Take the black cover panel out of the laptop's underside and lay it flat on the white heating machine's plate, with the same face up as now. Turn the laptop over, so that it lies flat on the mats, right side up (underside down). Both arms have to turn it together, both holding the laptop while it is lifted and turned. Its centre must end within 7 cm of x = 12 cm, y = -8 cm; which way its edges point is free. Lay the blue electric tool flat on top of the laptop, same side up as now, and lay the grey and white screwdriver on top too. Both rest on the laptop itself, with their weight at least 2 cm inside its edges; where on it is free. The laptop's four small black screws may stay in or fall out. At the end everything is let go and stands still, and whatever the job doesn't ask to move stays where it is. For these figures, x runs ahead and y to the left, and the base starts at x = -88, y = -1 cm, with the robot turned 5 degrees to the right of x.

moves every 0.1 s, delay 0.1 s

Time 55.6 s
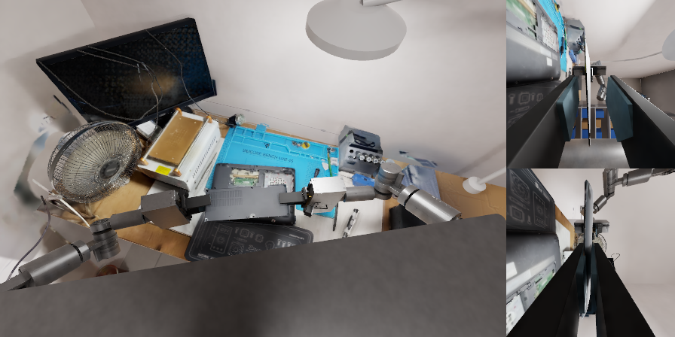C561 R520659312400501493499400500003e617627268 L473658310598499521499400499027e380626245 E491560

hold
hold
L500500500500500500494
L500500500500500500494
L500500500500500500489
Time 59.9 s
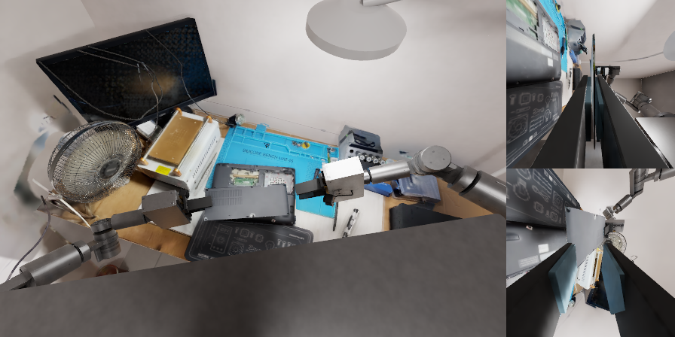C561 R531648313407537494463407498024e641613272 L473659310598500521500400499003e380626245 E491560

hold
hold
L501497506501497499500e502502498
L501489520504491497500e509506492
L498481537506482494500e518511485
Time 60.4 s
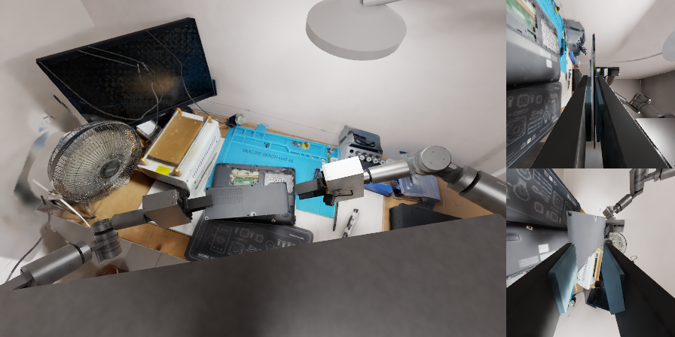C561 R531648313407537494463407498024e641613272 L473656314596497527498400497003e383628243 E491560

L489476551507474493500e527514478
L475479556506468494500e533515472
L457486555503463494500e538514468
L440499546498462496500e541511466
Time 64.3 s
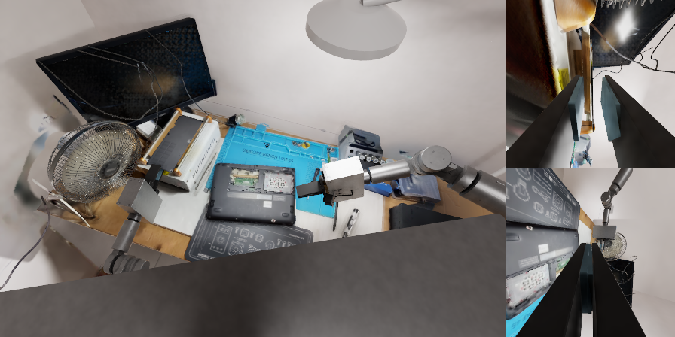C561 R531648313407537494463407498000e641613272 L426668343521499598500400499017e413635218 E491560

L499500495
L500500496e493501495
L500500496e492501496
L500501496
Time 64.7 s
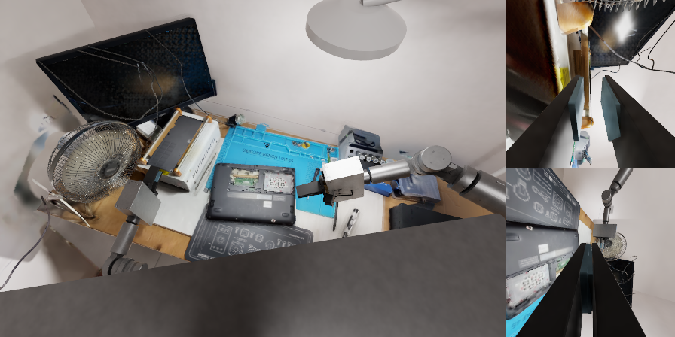C561 R531648313407537494463407498000e641613272 L426667341521499598500400499017e411635216 E491560

L499501497
L499501497
L499500497
L499500497
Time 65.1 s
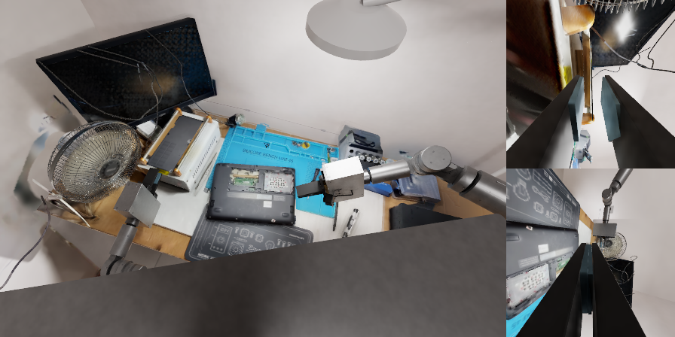C561 R531648313407537494463407498000e641613272 L425667340521499598500400499017e411635214 E491560

L500501497
L500501497
L499500497
L499500497
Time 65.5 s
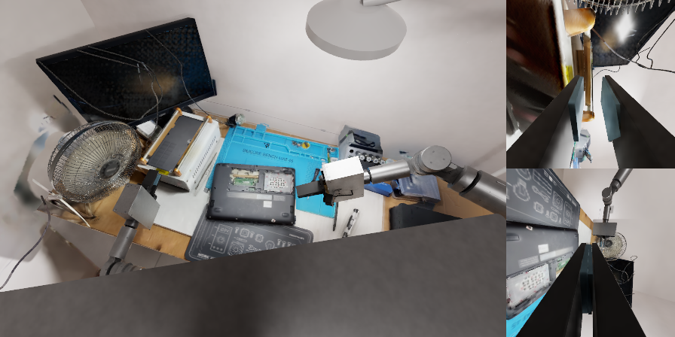C561 R531648313407537494463407498000e641613272 L425668339521499598500400499017e410635213 E491560

L499501497
L500501497
hold
Le495500499
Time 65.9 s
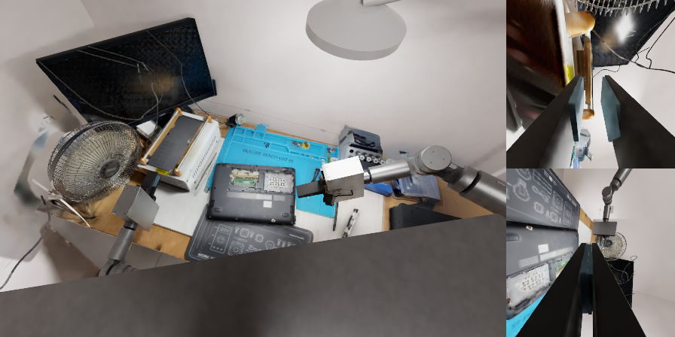C561 R531648313407537494463407498000e641613272 L425668338521500598500400500017e410635212 E491560

Le495500500
hold
hold
hold
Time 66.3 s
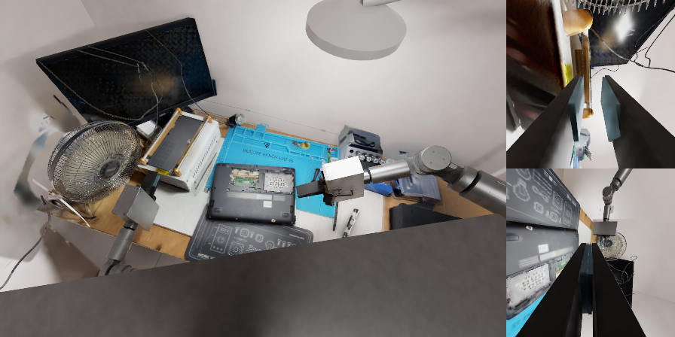C561 R531648313407537494463407498000e641613272 L425667338522499598500400499017e409635212 E491560

hold
hold
hold
R498503503e498501501
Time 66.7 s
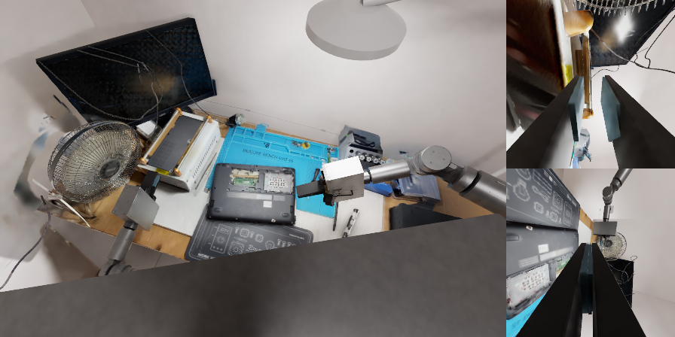C561 R531648313407537494463407498000e640613273 L425667338521499598500400499017e409635212 E491560

R494511510499501498500e490504507
R487522520498503495500e481507514
R480531528498503492500e470508521
R474536532499503490500e461508527
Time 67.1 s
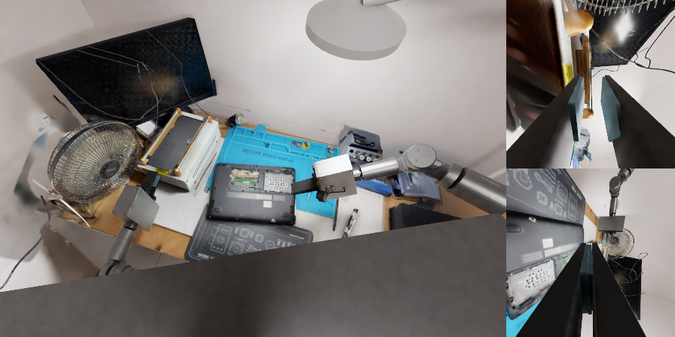C561 R527658321410544496456410502000e633615278 L425667338521499598500400499017e409635212 E491560

R470539536499503488500e454505531
R468540538500503486500e447501533
R467536541502503485500e443496533
R468530541503502483500e440490532
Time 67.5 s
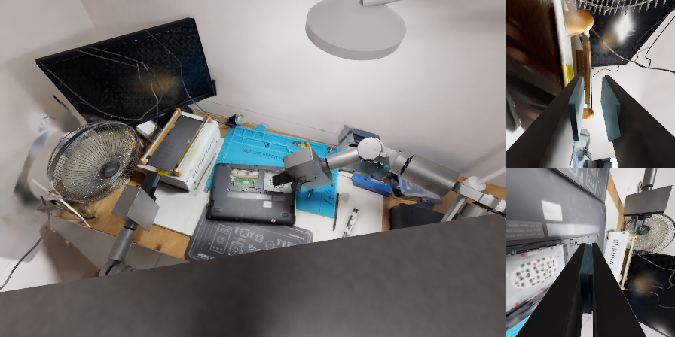C561 R514675337422562500438422505000e612615291 L425667338521499598500400499017e409635212 E491560

R471522542505502483500e440485529
R475513542508502483500e443481524
R481505541509502484500e448479518
R484497537509502486500e454479513
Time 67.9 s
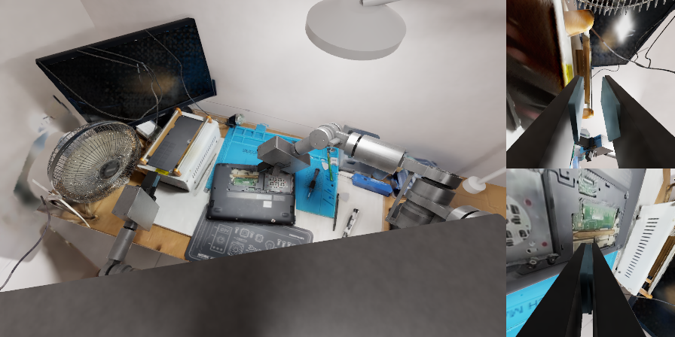C561 R505683355440580510420440501000e590609301 L425667338521499598500400499017e409635212 E491560

R488493532509503489500e463481509
R492491524507502492500e473485505
R496494514504501495500e483490503
R497497506e493495501
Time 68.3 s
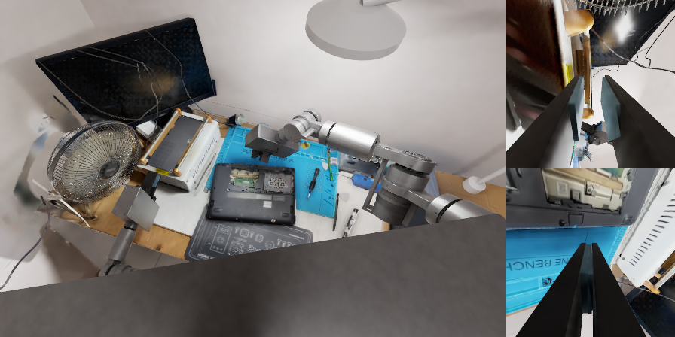C561 R502680366451585520413451498000e577603304 L425667338521499598500400499017e409635212 E491560

hold
hold
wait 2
R500506500
R500512500
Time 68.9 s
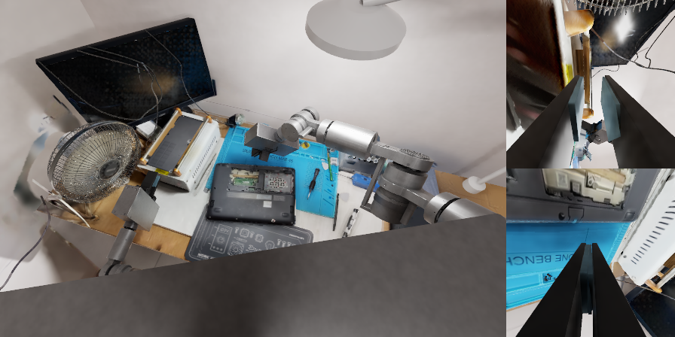C561 R502681366452585520413451498000e575602304 L425667338521499598500400499017e409635212 E491560

R499513499
R499513499
R500514499
R499514500
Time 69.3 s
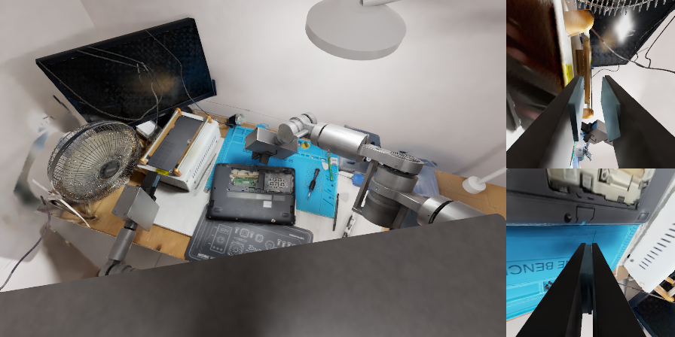C561 R502688366452586520412452498000e569601302 L425667338521499598500400499017e409636212 E491560

R499514500
R496511498
R499510496 L500502500
R500507493
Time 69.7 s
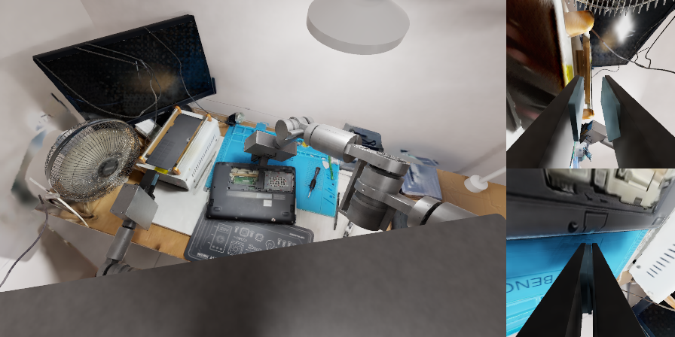C560 R498687370451585520413451497000e562598306 L422664342520499598500400499017e408633215 E491560

R501504493 L500497500
R502503494 L500497500
R500501494499499500500
R500501495
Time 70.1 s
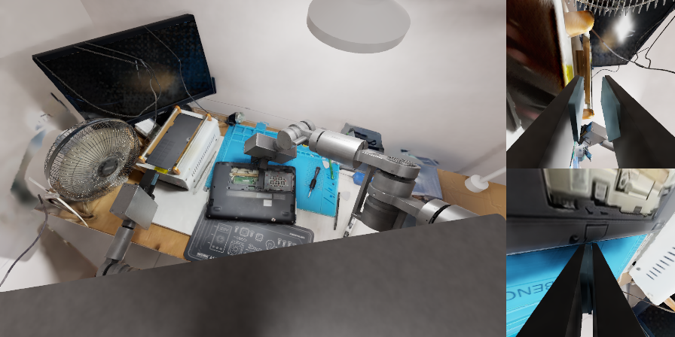C560 R498687369451585520413451497000e568601307 L422662342520499598500400499017e408633215 E491560

R499500495500498500500
R499501494
R498501493498498500500
R498501491498498500500e503498504
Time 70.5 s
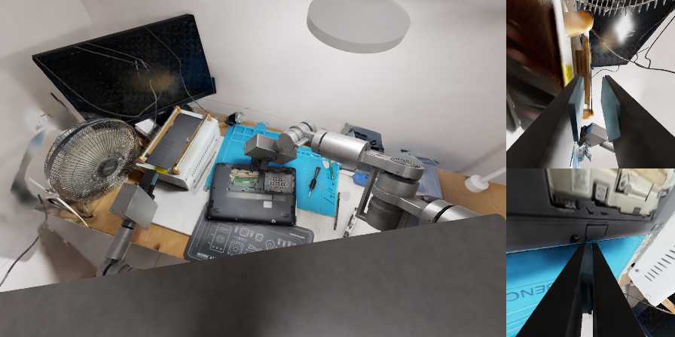C560 R498687367451585519413451496000e570602307 L422662342520499598500400499017e408633214 E491560

R496500491498498500500e505499504
R498502491498497500500
R497501492
R497501491499498500500
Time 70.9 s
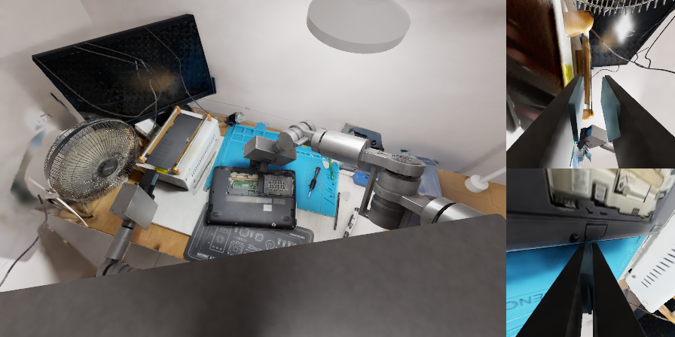C560 R497687364450585515413451494000e570601308 L422662342520499598500400499017e408633214 E491560

R498501491498497500500
R497501491498497500500
R496501491
R496500491498498500500
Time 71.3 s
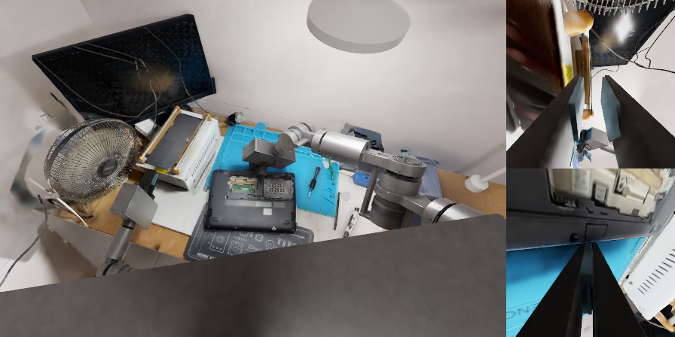C560 R496687360450586512413451492000e571601307 L422662342520499598500400499017e408633214 E491560

R497501491498497500500
R497501491498498500500
R497501491498498500500
R496500491498498500500
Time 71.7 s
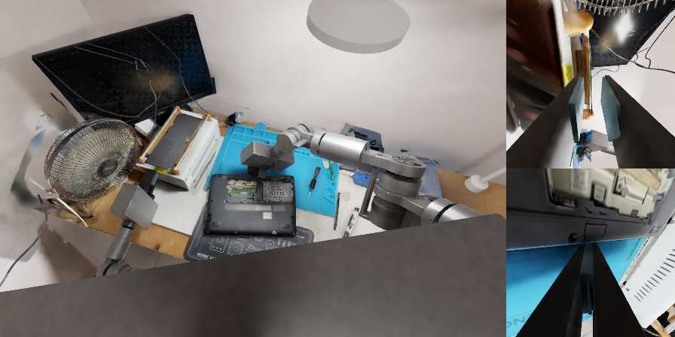C560 R495687357450586508414450491000e571601307 L422662342520499598500400499017e408633214 E491560

R496500491498498500500
R497501491499498500500
R497501491499497501500e502499503
R497501491498497500500e500497504
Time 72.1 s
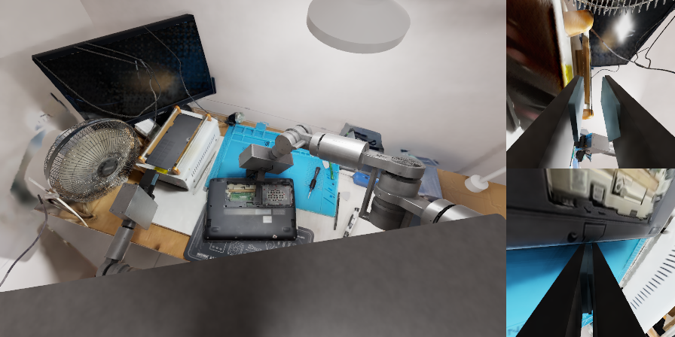C560 R493687353449586504414450490000e571601307 L422662342520499598500400499017e408633214 E491560

R498501492
R497500492499498500500
R497501491498497500500
R497501491498498500500
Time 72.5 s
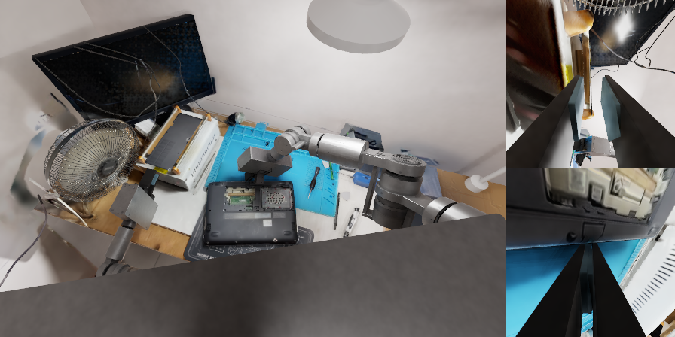C560 R493687350450586501414450488000e571601308 L422662342520499598500400499017e408633214 E491560

R496500491498498500500
R497501490498498500500
R497501491499498500500
R497501491500498500500
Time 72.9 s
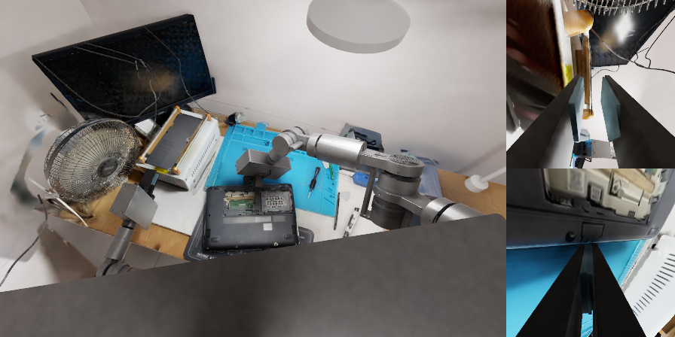C560 R491687347450586498415450486000e570601307 L422662342520499598500400499017e408633214 E491560

R497501491500498500500
R497500491499498500500
R498500495
R498501496500499500500
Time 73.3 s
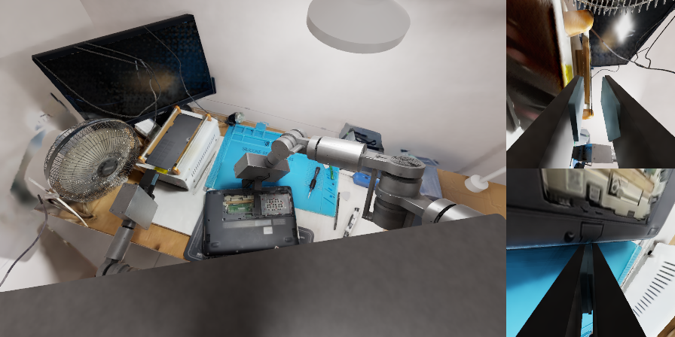C560 R490687344450587496415450485000e571602307 L422662342520499598500400499017e408633214 E491560

R498501494
R498500494500498500500
R498500494
R498500494e503498504
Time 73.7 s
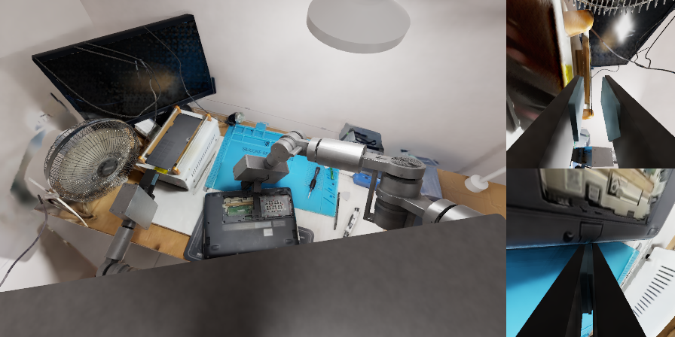C560 R490687342450587495415450483000e571602307 L422662342520499598500400499017e408633214 E491560

R499501495500499500500e503498504
R500501497
R499501496
R498501496500499500500
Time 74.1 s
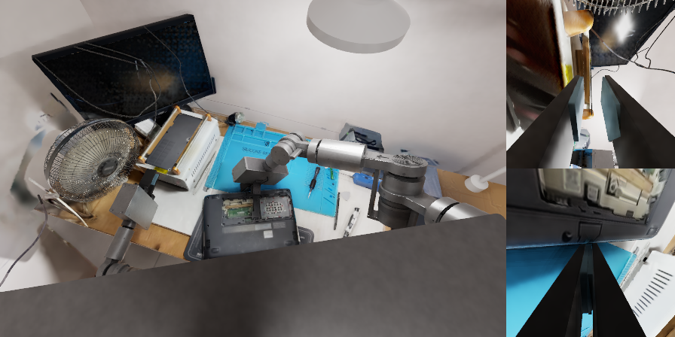C560 R489687340450587495415450483000e572601308 L422662342520499598500400499017e408633214 E491560

R498500496
R499500496499499500500
R499501496
R499500497500499500500
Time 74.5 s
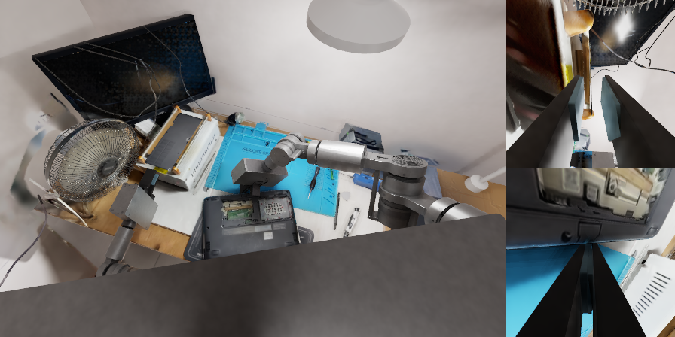C560 R489687339450586494415450482000e572602308 L422662342520499598500400499017e408633214 E491560

R499500497
R499501496
R499501497500499500500
R499501496
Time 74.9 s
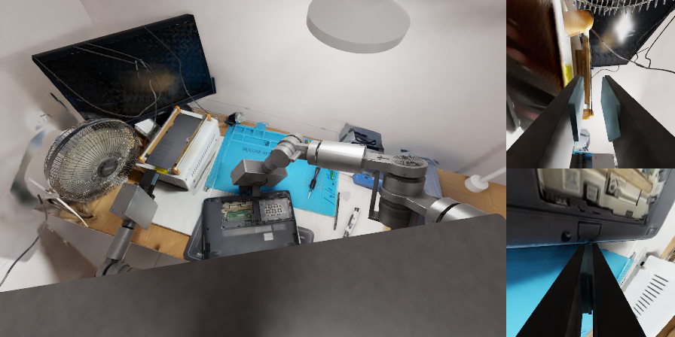C560 R488687338450587494415450481000e572602308 L422662342520499598500400499017e408633214 E491560

R498501496
R498501496500499500500
R499500498
hold
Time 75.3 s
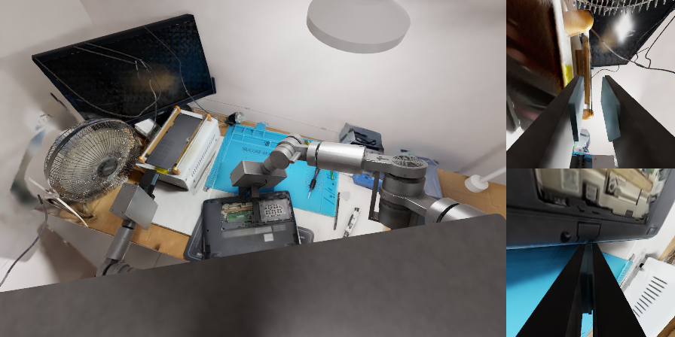C560 R488687337450587494416450480000e572602308 L422662342520499598500400499017e408633214 E491560

hold
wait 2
R499501497500499501500
R499501495500498501500
R499500494
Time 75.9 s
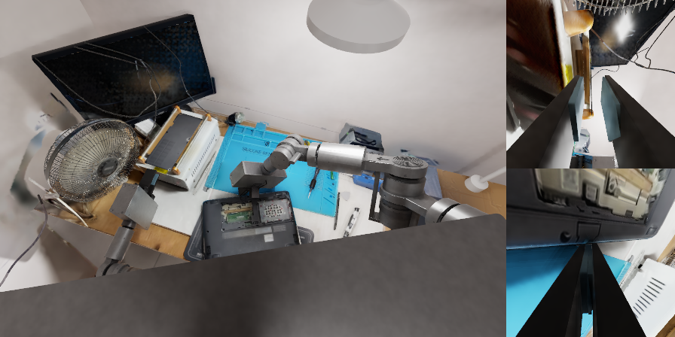C560 R488687336450586493416449479000e572602307 L422662342520499598500400499017e408633214 E491560

R499500494499498500500
R499501493499497499500
R498501492500497500500
R498500491
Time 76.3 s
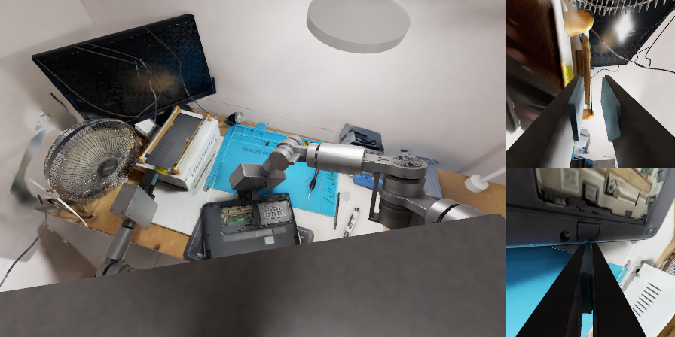C560 R487687333450586491417450476000e573602307 L422662342520499598500400499017e408633214 E491560

R498501491500498500500
R498501491500497500500
R498500491
R498500491500498500500
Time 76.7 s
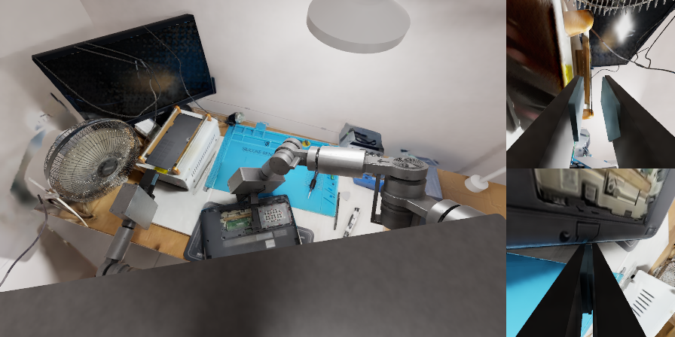C560 R486687330450586490418449473000e573603307 L422662342520499598500400499017e408633214 E491560

R499501491500497500500
R498501491
R498501491500498500500
R498501492e500497503
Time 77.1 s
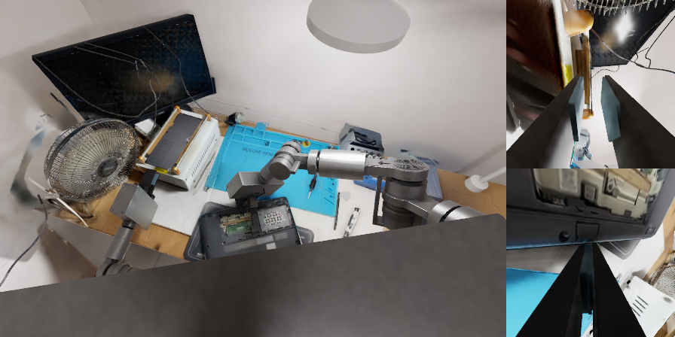C560 R485687327450586489419449471000e574603307 L422662342520499598500400499017e408633214 E491560

R498500492500498500500e500497503
R500501492
R499501491500498499500
R498501491
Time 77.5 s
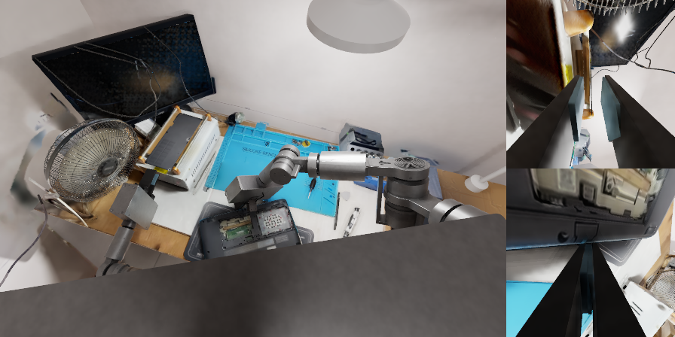C560 R485687323451586488419450469000e574603307 L422662342520499598500400499017e408633214 E491560

R498500491499498500500
R499500491
R498500492500498500500
R498501491
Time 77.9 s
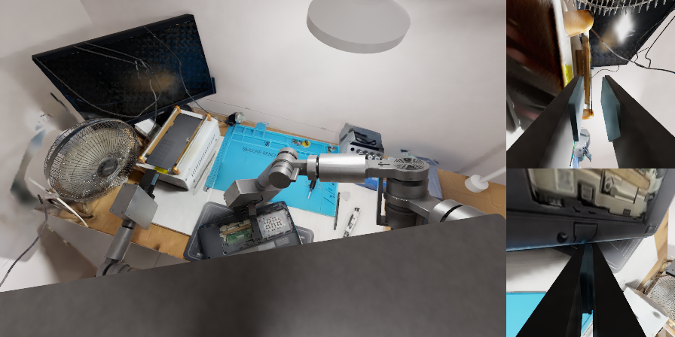C560 R484687320452586486420450468000e574603307 L422662342520499598500400499017e408633214 E491560

R498501491
R498501491500498500500
R499501491
R499501490
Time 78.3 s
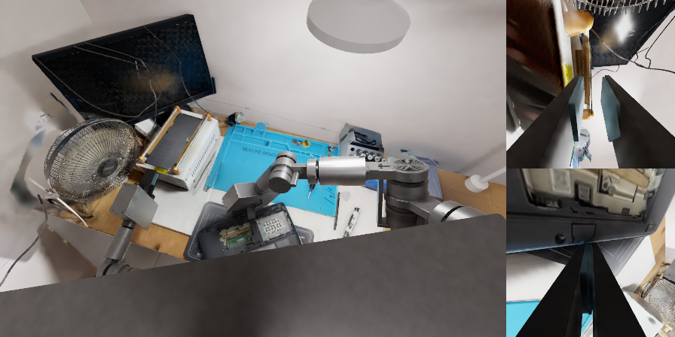C560 R483687317452586485421450465000e574604306 L422662342520499598500400499017e408633214 E491560

R498501491500499500500
R498500496
R498498499499499500500
R498496504
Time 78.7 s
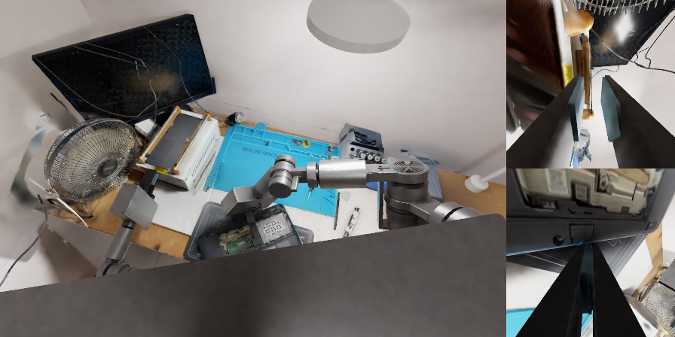C560 R483687314452586484421450465000e574604306 L422662342520499598500400499017e408633214 E491560

R498495509
R498497507
R499493503
R500488501
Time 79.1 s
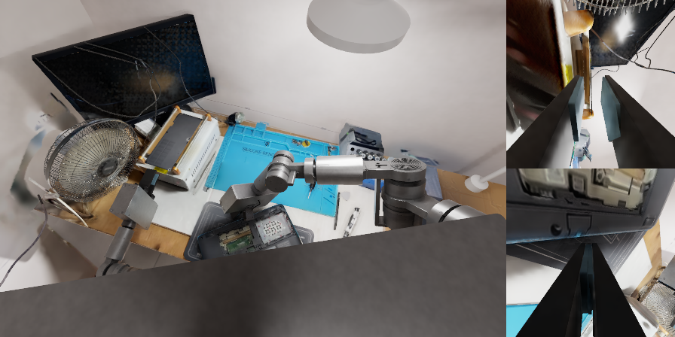C560 R482685315453586483421450465000e573602307 L422662342520499598500400499017e408633214 E491560

R500486501
R500486501
R500486501
R500486501
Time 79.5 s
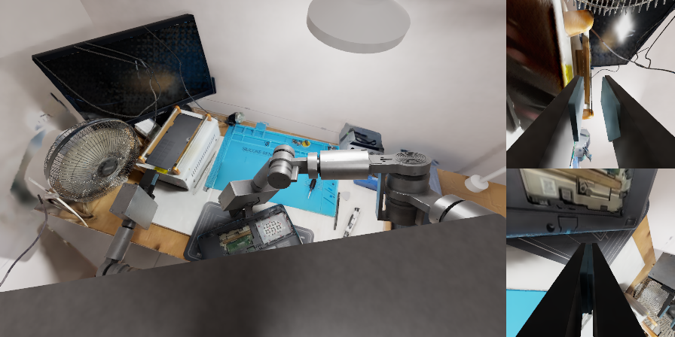C560 R482679315453586482421449465000e575600309 L422662342520499598500400499017e408633214 E491560

R500486501
R500492501
R500498501
hold
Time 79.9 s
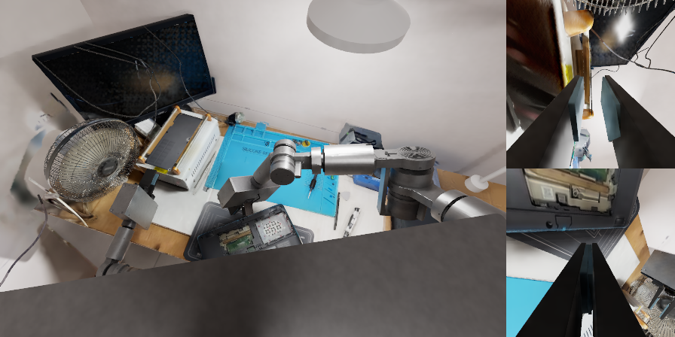C560 R482675315452586482421449465000e576599311 L422662342520499598500400499017e408633214 E491560

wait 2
R500501502501500501500e501501500
R500502510502503501500e503501501
R502503520504506501500e506500502
R502504528506508503500e509500503
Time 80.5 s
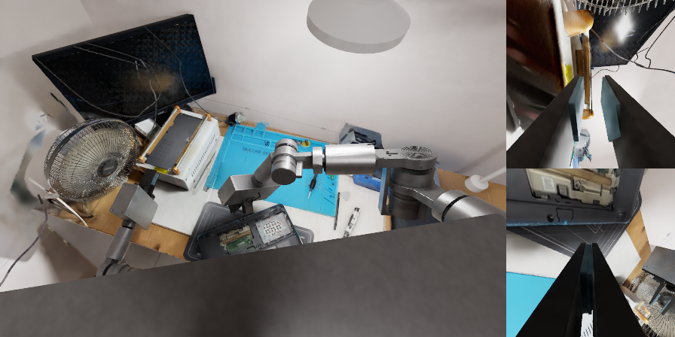C560 R482675320451586487420450467000e577599311 L422662342520499598500400499017e408633214 E491560

R504504536507510504500e512500503
R506503541508511505500e514500503
R507500544508511507500e517500504
R509497544508511509500e519499504
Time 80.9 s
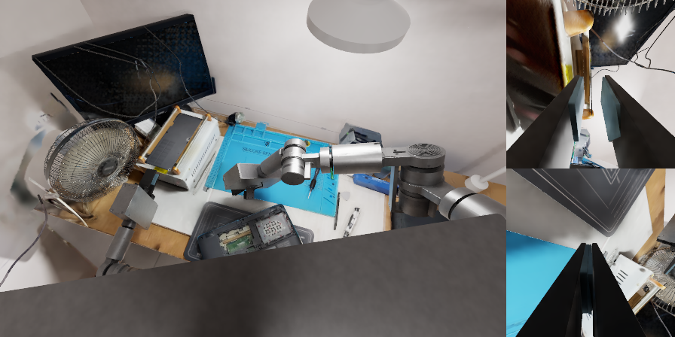C560 R483676337443582505420446474000e583599313 L422662342520499598500400499017e408633214 E491560

R510494543509510510500e521499504
R512492538508508511500e522498503
R512490530506505512500e523498503
R513489521504503513500e524497502
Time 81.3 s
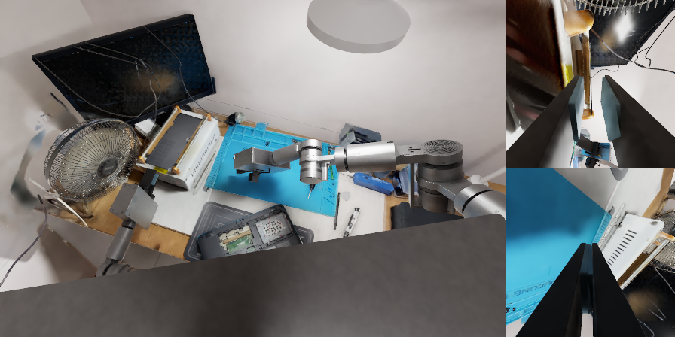C560 R487672353431569522428435477000e592598314 L422662342520499598500400499017e408633214 E491560

R514489511502500513500e525497502
R517491499499497511500e525497501
R519493489496495511500e526496500
R521496478494492510500e525497499
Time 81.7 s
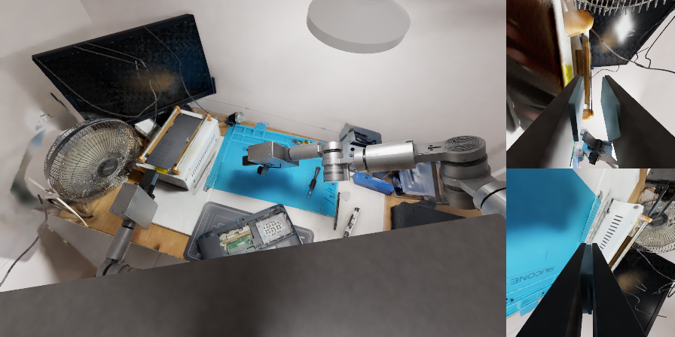C560 R492666353418554518443421475000e602596315 L422662342520499598500400499017e408633214 E491560

R526502468491490507500e525496498
R530504461488489504500e524496498
R534506456486488502500e523496497
R537508453485488501500e522496497
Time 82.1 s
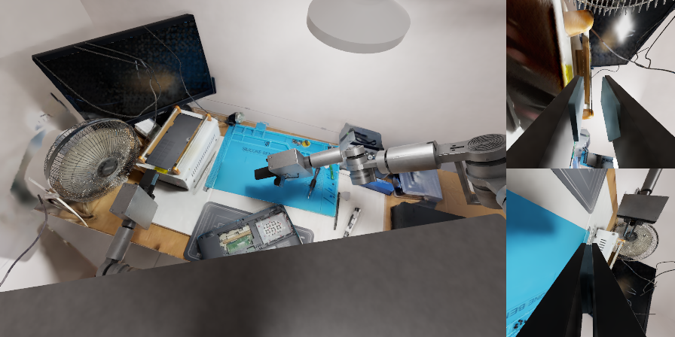C560 R504666336412548495454413481000e612594314 L422662342520499598500400499017e408633214 E491560

R539509452484489499500e520496496
R541507452484489497500e519496496
R541506455484490496500e517496496
R539505460485491495500e515496496
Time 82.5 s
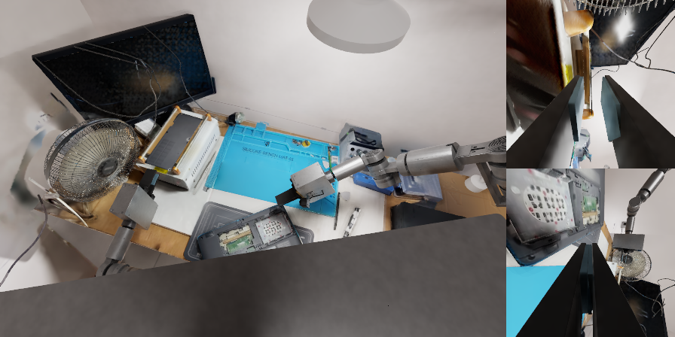C560 R521669316417546469453412495000e620593312 L422662342520499598500400499017e408633214 E491560

R534503465487492495500e513497497
R528502472490495495500e510497497
R521502480493496496500e508498498
R512501489495498498500e504500499
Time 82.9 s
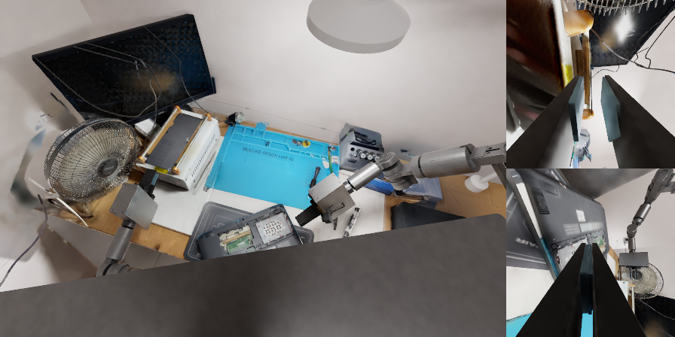C560 R534670303424545454447415504000e625591311 L422662342520499598500400499017e408633214 E491560

R505501497e501500500
hold
hold
hold
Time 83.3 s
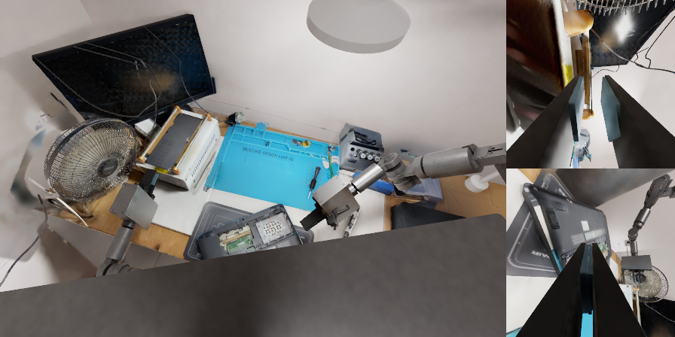C560 R535670302424545453446416506000e625591311 L422662342520499598500400499017e406633213 E491560

hold
L504500495501502501500e496500497
L516500481502509503500e488500489
L534502461503518505500e478498480
L551506438504526506500e469495473
L563510415502532504500e464492469
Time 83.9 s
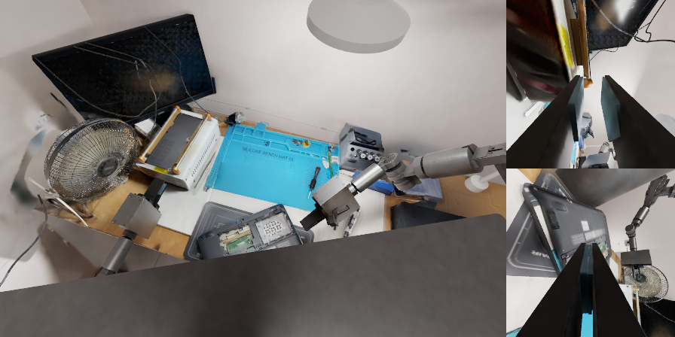C560 R535670302424545453446416506000e625591311 L436662326544496590505400493017e399631207 E491560

L567514394499537502500e463488468
L561514381496539500500e464486471
L548511381493536498500e468485476
L533507399493529498500e475487482
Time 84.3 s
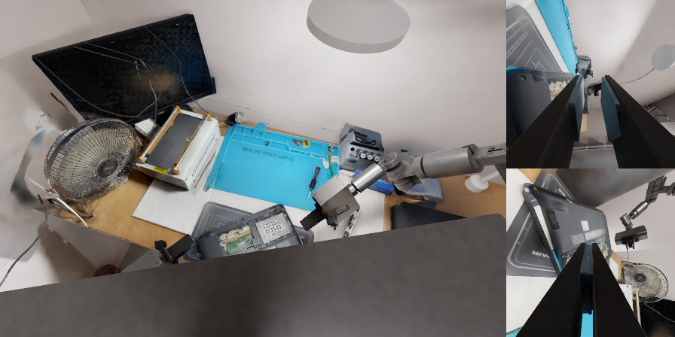C560 R535670302424545453446416506000e625591311 L462667279585499553501400495017e386627196 E491560

L517504436495517499500e485492489
L505502475498506500500e494497495
L501500495
hold
